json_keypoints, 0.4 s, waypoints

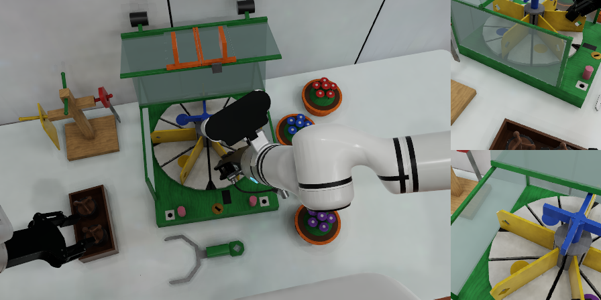R 412 -32 75, 49 22 -85, 41 -91 0, 3. L 327 238 82, 30 -60 -74, -89 -45 0, 42. Camera 103 35 782, 42 -8 -90, -19 -98 0
{"right": {"points": [354.0, -58.4, 177.1, 407.5, -21.9, 75.4, 416.8, -42.9, 75.4]}, "left": {"points": [291.1, 309.4, 171.7, 299.4, 223.8, 82.4, 354.8, 251.8, 82.3]}}

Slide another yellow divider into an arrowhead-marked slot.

{"right": {"points": [342.1, -63.5, 178.4, 396.0, -28.7, 76.5, 404.2, -47.0, 76.5]}, "left": {"points": [291.3, 309.7, 171.5, 300.4, 224.5, 82.1, 354.8, 251.9, 82.3]}}
